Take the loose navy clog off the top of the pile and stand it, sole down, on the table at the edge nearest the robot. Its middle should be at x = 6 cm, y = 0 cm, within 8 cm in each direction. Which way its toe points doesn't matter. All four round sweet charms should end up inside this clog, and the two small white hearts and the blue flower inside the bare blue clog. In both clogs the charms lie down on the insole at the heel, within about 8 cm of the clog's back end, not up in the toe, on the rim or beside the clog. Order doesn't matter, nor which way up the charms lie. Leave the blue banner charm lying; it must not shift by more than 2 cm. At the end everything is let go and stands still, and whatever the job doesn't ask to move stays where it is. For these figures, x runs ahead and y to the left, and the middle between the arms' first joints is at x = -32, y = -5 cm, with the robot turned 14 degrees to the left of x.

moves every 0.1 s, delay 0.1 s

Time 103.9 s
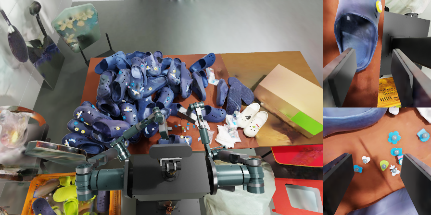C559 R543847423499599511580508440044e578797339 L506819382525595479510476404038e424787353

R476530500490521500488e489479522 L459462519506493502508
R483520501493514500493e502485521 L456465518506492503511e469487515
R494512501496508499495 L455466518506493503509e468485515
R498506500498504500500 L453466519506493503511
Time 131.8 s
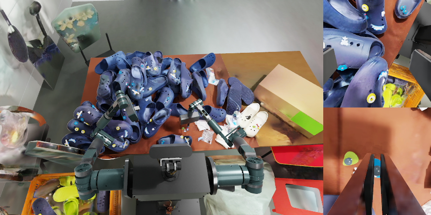C559 R553855419501600500597499523006e611788358 L455779399514599507540500408078e398771363

R500493500
hold
hold
hold
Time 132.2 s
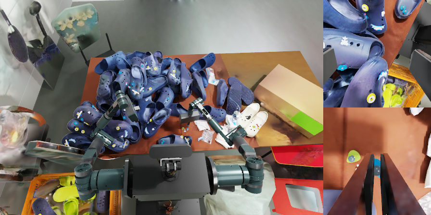C559 R553853420501600501597499523006e611787358 L455779399514599507540500408078e398771363

R498494499
R496488497500501500496
R487476492500503500496
R479466486500504500496
R464473478500505501496
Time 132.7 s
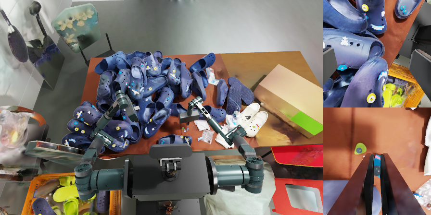C559 R548843415502600500598498518006e608787358 L455779399514599507540500408078e398771363

R454484470500508501496
R449493466500508501496
R447498465500508501496
R448500464500508500496e460509484
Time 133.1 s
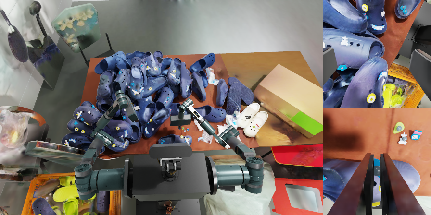C559 R528838402500600500600500505006e596788355 L455779399514599507540500408078e398771363

R448502464500508500496e459507483
R456517470499506501496
R465532476499504501496
R483532486500503500496
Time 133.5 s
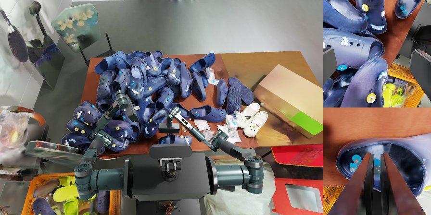C559 R510846389500600500600500494006e584791349 L455779399514599507540500408078e398771363

R495527494
R499521498500500500514
R500514499499500500507
R501506499e503498504
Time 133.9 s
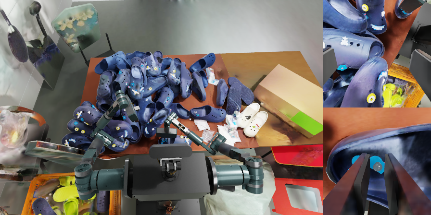C559 R508854387500600500600500494015e582793346 L455779399514599507540500408078e398771363

Re503497505
hold
hold
hold
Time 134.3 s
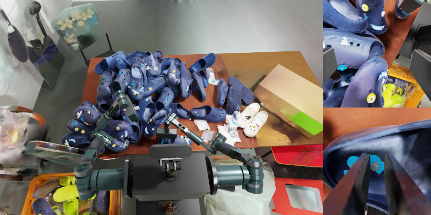C559 R508855386500600500600500494013e583793347 L455779399514599507540500408078e398771363

R500493500
R500486501
R502470503
R506456504501501500500
R525464516501505500505
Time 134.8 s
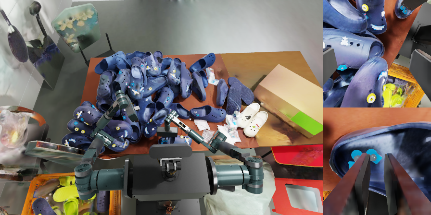C559 R510843387500600500600500494013e585791349 L455779399514599507540500408078e398771363

R543475526501509500505
R552489530501511499507
R555498531500510500506
R556500531500510500507
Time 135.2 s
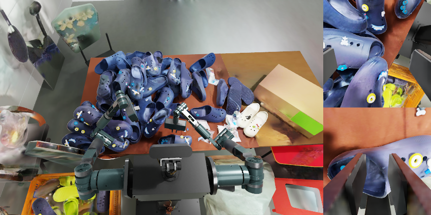C559 R529837399500600500598500479023e595790353 L455779399514599507540500408078e398771363

R556500532500511499506
R552513529500510499507
R548525526501509500505
R529538514500505500500
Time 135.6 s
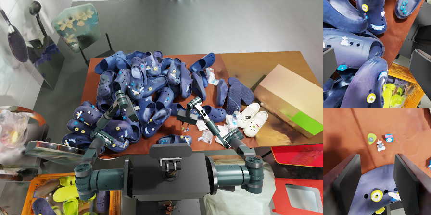C559 R551841413500600501594500465033e607791354 L455779399514599507540500408078e398771363

R511546504
R503535499
R501521499
R500509499
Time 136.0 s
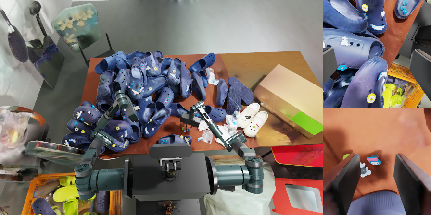C559 R554856415501600500593500464033e610794351 L455779399514599507540500408078e398771363

R500502499
hold
hold
R500503499500504500500
R500507499500507500500
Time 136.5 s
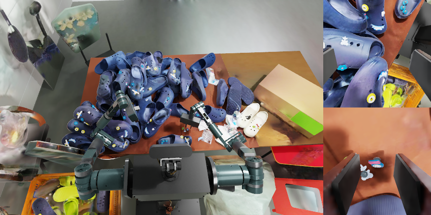C559 R554857415501600501592500462033e610795350 L455779399514599507540500408078e398771363

R499513499500509500500
R498518498500510500500
R498515498499505500500
R500510498
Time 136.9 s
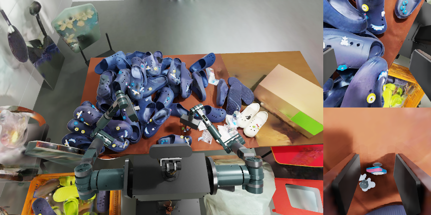C559 R554864414501600500587499451033e608796349 L455779399514599507540500408078e398771363

R500504500500500500467
R500501500500500500467
R500500500500500500482
R500500500500500500482
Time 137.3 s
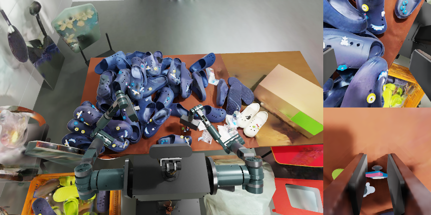C559 R554864414501600500587499451019e608796349 L455779399514599507540500408078e398771363

R500500500500500500482
R500495500
R500490500
R500481500
R500474500
R500479502
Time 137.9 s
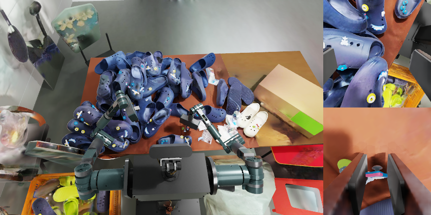C559 R554857413501600499587499451019e608796349 L455779399514599507540500408078e398771363

R500486502
R500493501
hold
hold
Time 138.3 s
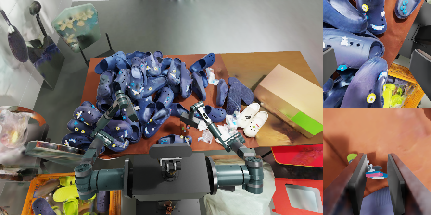C559 R553854414501600500587499451019e608795351 L455779399514599507540500408078e398771363

hold
R499495499
R497489497
R491476495500498500490
R486465492500496500490
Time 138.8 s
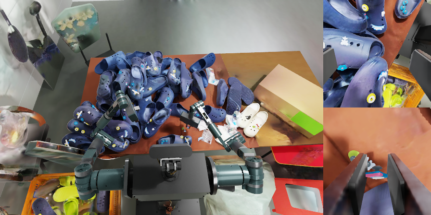C559 R553848412502600499588498452019e607794351 L455779399514599507540500408078e398771363

R472467484501494500490
R461472477501492500490
R454484472500490501490
R451497469500490501490
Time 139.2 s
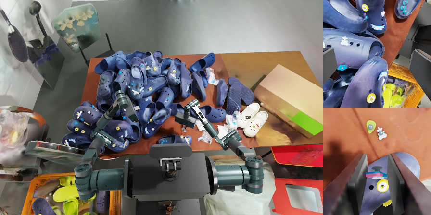C559 R538837403501600500593499462019e599792352 L455779399514599507540500408078e398771363

R450500468500490500490e467504490
R450500468500490500490e466502490
R449502468500490501490
R452507468500490500490
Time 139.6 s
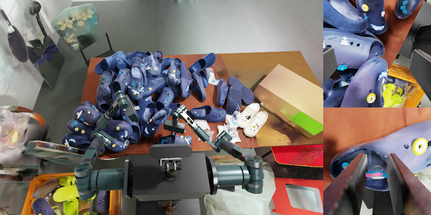C559 R517837389501600501597500476019e587793348 L455779399514599507540500408078e398771363

R465523477500493500490
R478538485500495500490
R491534492
R498525497
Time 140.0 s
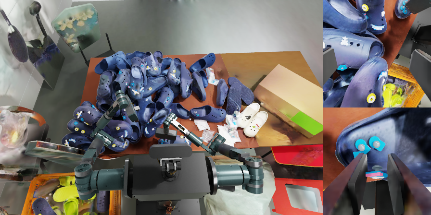C559 R507850380501600500599499484019e581794344 L455779399514599507540500408078e398771363

R500518499500500500514e506501502
R501513499500500500507e506499504
R502506500
hold
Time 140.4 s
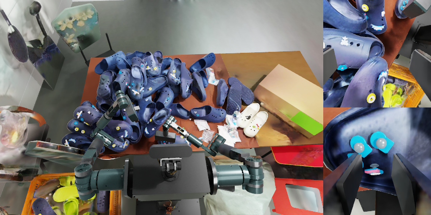C559 R506855380500600501599500484027e582795344 L455779399514599507540500408078e398771363

hold
hold
R500494500
R500487500
R504472504
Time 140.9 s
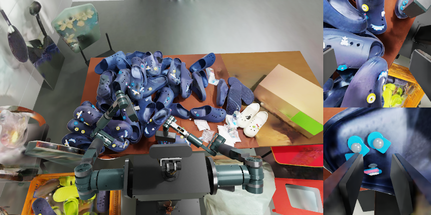C559 R507853380501600501599499484027e583794345 L455779399514599507540500408078e398771363

R509460507502499500500
R525464519506497500500
R540472527508495500500
R549485532509495499500
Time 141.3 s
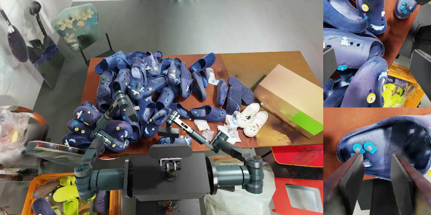C559 R516838387500600507599500489027e591792350 L455779399514599507540500408078e398771363

R552495534509495499500
R553499534509495499500
R555501534510495498500
R554502534510495498495
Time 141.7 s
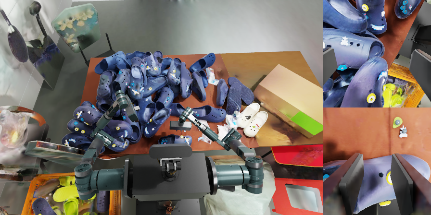C559 R538836403500598522600501497027e611792352 L455779399514599507540500408078e398771363

R553504534509495499495
R548515534508495499500
R544526535507496498500
R530538530504498499500
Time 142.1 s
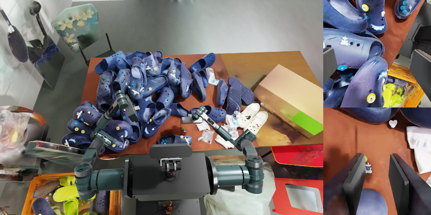C559 R556841420498594535600500506023e627791350 L455779399514599507540500408078e398771363

R517546526502499499500e499511488
R508540517e490511491
R501531510
R499521506
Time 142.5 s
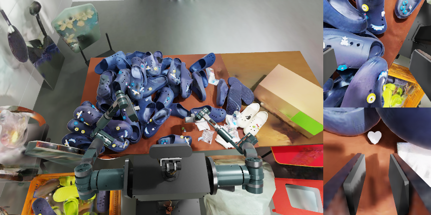C559 R561858429498593537600499507023e628794347 L455779399514599507540500408078e398771363

R499514504
R500507502
hold
hold
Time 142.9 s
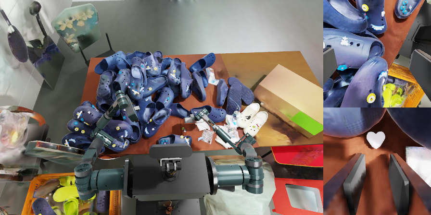C559 R561862430498593536600499506023e626795347 L455779399514599507540500408078e398771363

hold
R499501503
R498503506
R499502508
R499502508
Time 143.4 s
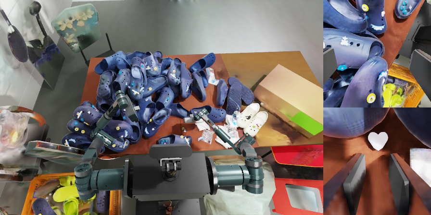C559 R561863431498593536600499507023e625794347 L455779399514599507540500408078e398771363

R499502506
R499501505
R500500503
hold
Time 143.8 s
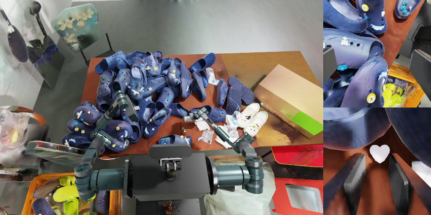C559 R560864434498593536600499507023e624794348 L455779399514599507540500408078e398771363

hold
hold
R500500502
R501500503
hold
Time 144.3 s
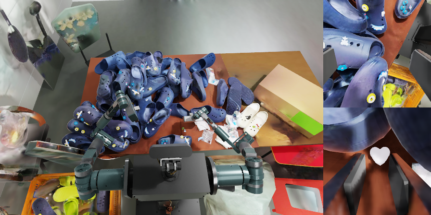C559 R560864434498593536600499507023e623794349 L455779399514599507540500408078e398771363

hold
hold
hold
R500500500501500501488
R500500500501500501488
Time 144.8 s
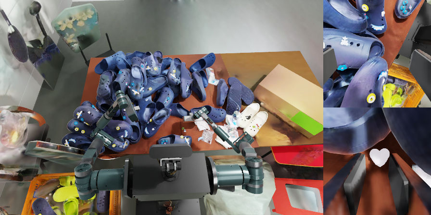C559 R560863435497593537600500507017e623794349 L455779399514599507540500408078e398771363

R501500500500500500494
R500500500500500500494
R499500500500500500495
R500496496500500500504
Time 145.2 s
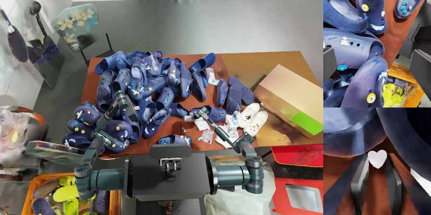C559 R560863435498593537600500507017e624794348 L455779399514599507540500408078e398771363

R500492492
R500481489
R500471487
R501465491
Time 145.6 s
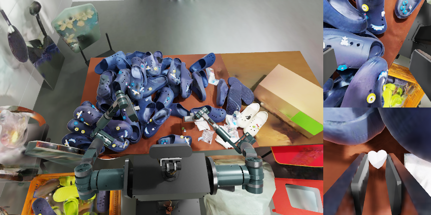C559 R560856430498593536600500507017e627793348 L455779399514599507540500408078e398771363

R501461495
R500471498
R500482500
R500492500
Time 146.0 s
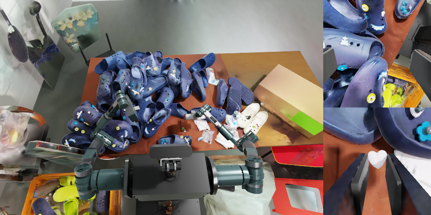C559 R561843428498593537600500507017e629791350 L455779399514599507540500408078e398771363

Re497503498
Re497504497
hold
hold
